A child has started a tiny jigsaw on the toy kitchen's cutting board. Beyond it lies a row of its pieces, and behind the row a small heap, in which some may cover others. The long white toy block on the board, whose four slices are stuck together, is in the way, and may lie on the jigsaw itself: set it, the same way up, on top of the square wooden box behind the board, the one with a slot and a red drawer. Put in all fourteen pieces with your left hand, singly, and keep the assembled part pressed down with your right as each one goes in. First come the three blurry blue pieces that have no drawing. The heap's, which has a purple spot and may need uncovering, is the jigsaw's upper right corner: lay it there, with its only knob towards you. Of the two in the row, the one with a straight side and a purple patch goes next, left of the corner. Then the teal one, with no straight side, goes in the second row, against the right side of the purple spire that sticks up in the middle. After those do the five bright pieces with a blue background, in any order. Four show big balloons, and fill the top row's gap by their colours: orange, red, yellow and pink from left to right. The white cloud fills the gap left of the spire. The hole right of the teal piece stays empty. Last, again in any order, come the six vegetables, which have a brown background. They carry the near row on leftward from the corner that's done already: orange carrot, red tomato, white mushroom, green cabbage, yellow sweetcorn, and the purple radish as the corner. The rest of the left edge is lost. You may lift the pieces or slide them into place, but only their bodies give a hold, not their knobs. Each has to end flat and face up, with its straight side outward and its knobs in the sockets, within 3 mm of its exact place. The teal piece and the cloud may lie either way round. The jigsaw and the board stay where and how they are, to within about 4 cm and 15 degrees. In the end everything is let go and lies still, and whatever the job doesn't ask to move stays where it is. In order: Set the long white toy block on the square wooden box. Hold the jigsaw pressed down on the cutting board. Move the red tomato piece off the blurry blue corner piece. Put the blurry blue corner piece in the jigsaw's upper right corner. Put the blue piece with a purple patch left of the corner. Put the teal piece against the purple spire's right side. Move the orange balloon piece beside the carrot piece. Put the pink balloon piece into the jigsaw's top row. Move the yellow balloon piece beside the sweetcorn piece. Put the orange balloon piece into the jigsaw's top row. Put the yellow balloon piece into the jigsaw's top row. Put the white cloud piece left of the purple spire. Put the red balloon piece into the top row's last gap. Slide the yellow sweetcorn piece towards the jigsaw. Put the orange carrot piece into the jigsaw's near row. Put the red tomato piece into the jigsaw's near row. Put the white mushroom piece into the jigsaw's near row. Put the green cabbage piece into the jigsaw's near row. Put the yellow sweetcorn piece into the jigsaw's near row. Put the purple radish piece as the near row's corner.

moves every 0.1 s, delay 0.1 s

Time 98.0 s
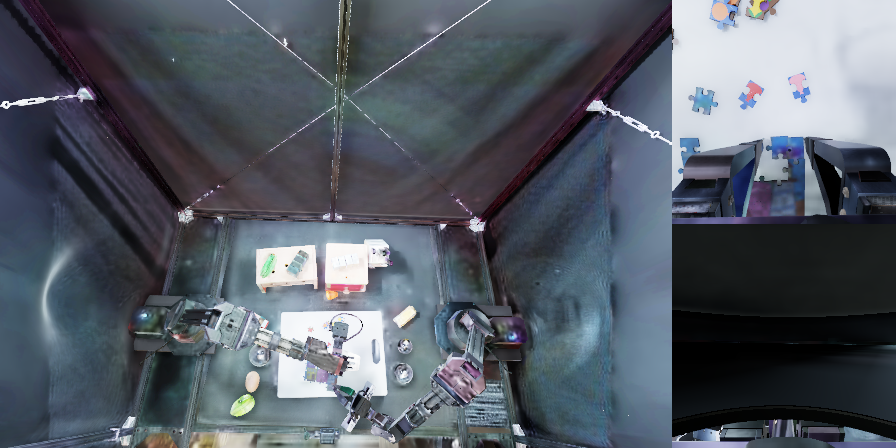C564 R502810257426539555441502420000 L509811277498599517401496510033

R502504501 L503481501499499496500
R502504501 L497478508499498496500
R502504501 L490479515499497497500
R502504502 L484484524500495498500
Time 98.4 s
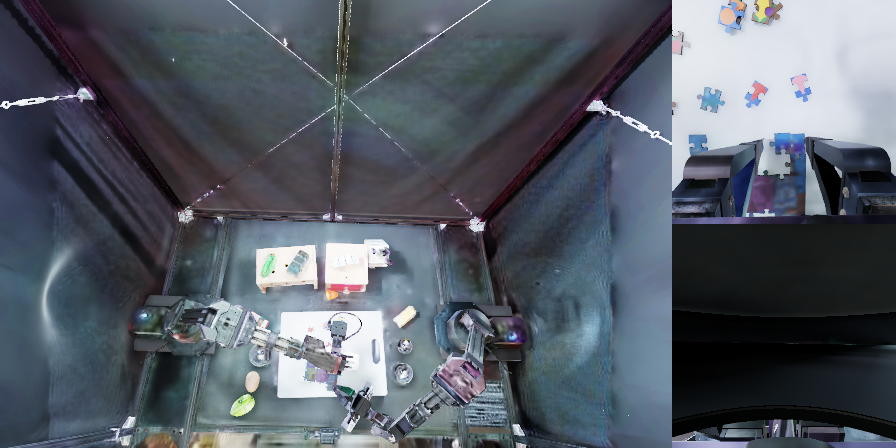C564 R502810257426539555441502420000 L507807278499599516401497510033

R502504501 L480488532500493500500
R502504501 L480493532500493501500
R502504501 L481495528500495501500
R502504501 L487496519500496500500
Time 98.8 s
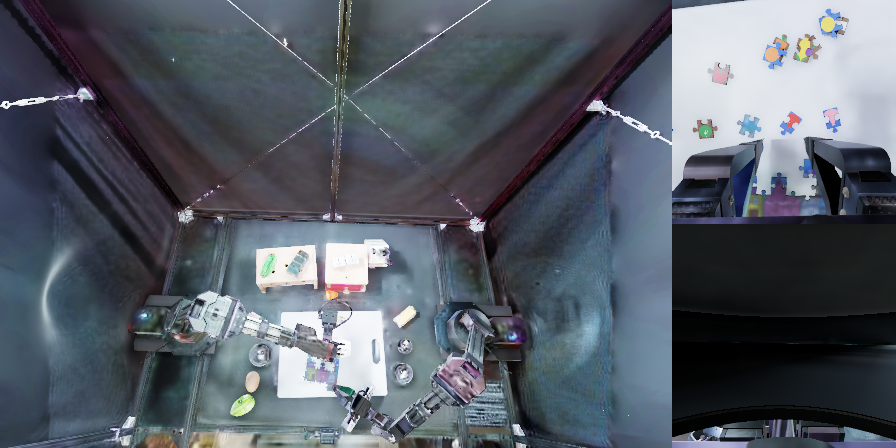C564 R502810257426539555441502420000 L500805287497599516400496504033

R502504501 L493495512
R502504501 L497495507
R502504501 L499495505
R502504501 L500495504
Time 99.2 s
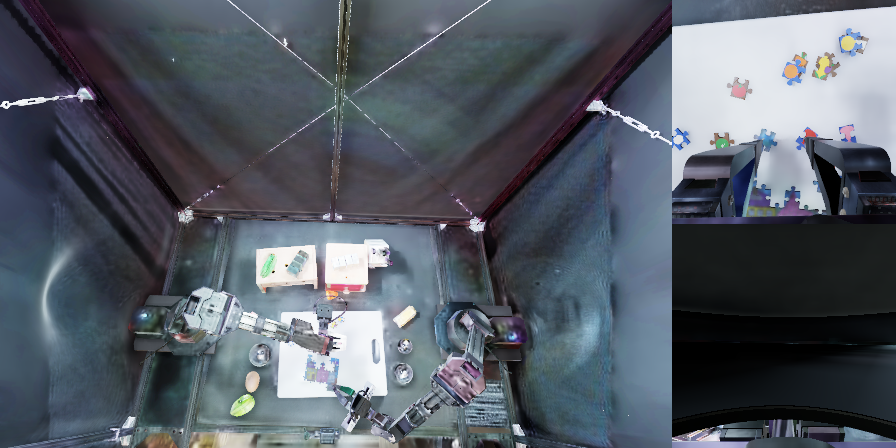C564 R502810257426539555441502420000 L498805290496599516400495502033

R502504501 L501495504
R502504501 L500497504
R502504501 L500498502
R502504501
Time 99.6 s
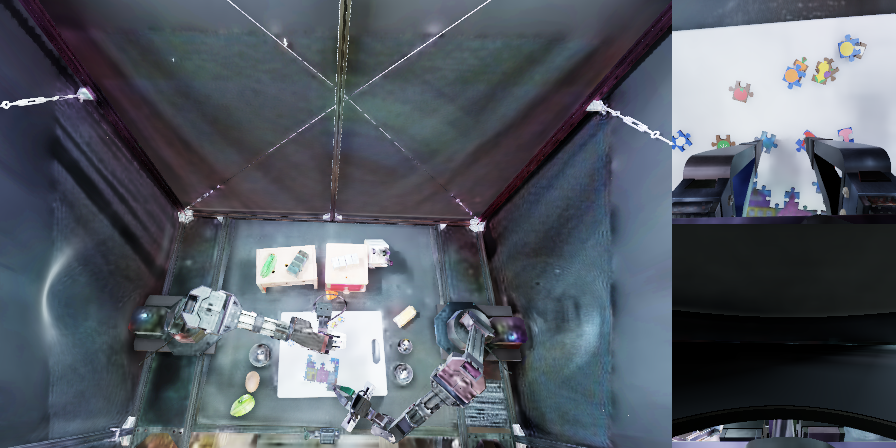C564 R502810257426539555441502420000 L498804291496599516400496501033

R502504501
R502504501
R502504501 L501497499500504499487
R502504501 L501494498500509497487
R502505501 L501497496500520496492
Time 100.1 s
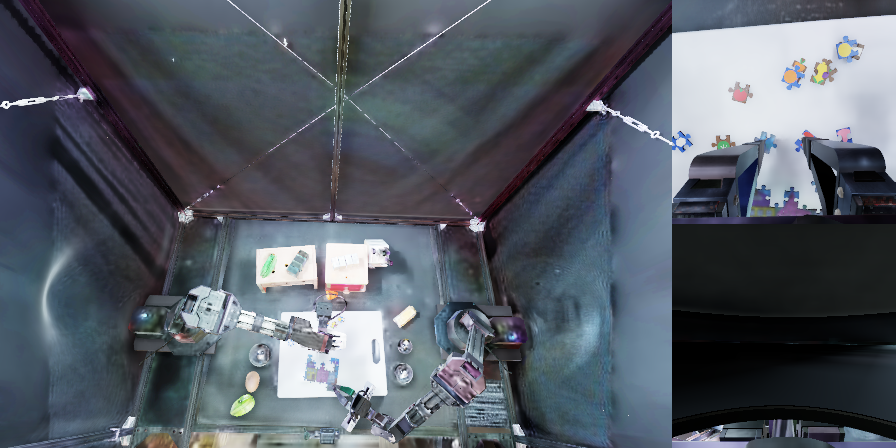C564 R502810257426539555441502420000 L498804291498599516400497503026

R502504501 L501501494500528495500
R502504501 L496510493500525498500
R502504501 L492516495501518500500
R502504501 L491516496501510502500
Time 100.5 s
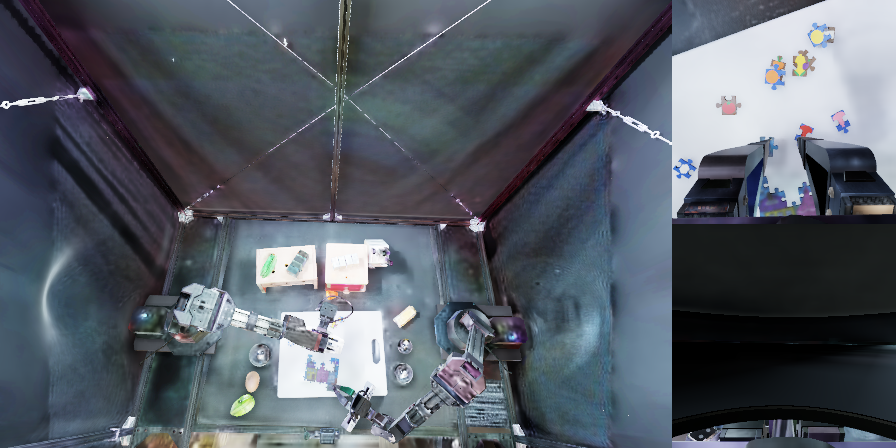C564 R502810257426539555441502420000 L498805291506599515405502530021

R502504501 L492512496501505503500
R502504501 L495508496501503503500
R502504501 L495509496501503503500
R502504501 L495509496500502502500
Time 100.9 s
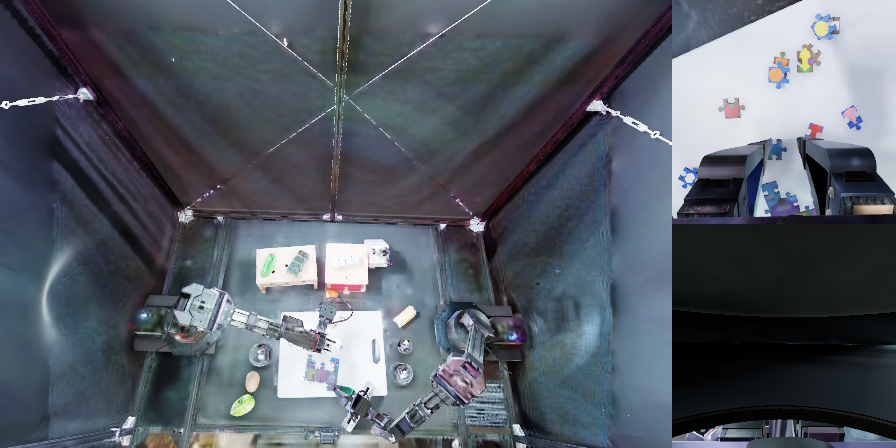C564 R502810257426539555441502420000 L497807291506599515406501534021

R502504501 L495509496500502502500
R502504501 L496507496
R502504501 L497506496
R502504501 L498506496
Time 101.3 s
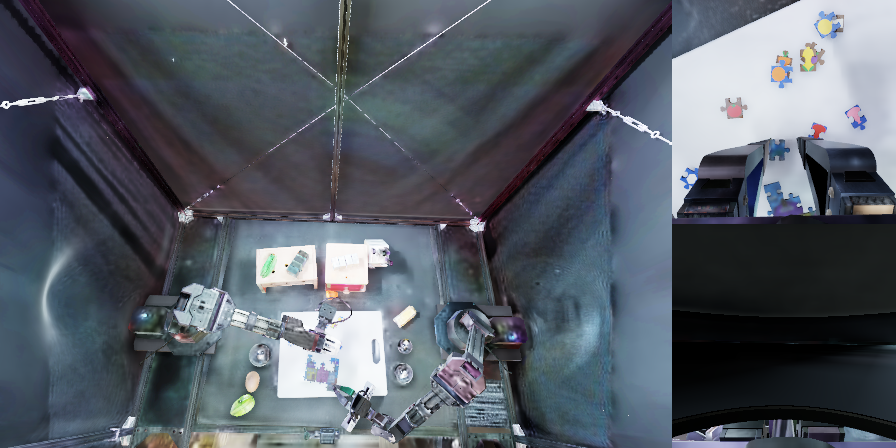C564 R502810257426539555441502420000 L496807291506599515406500535021

R502504501 L498506496
R502504501 L497506496
R502504501 L498505497
R502504501 L499503498
R502504501
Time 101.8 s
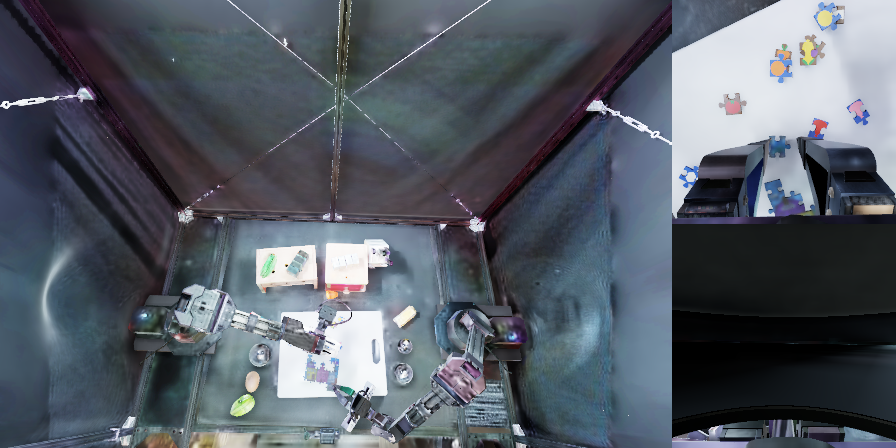C564 R502810257426539555441502420000 L496808290505599515407499536021

R502504501
R502504500
R502504501
R502504500 L498502500500500501500
R502504501 L496504501
R502505501 L496505501501500502500
R502504501 L496505501
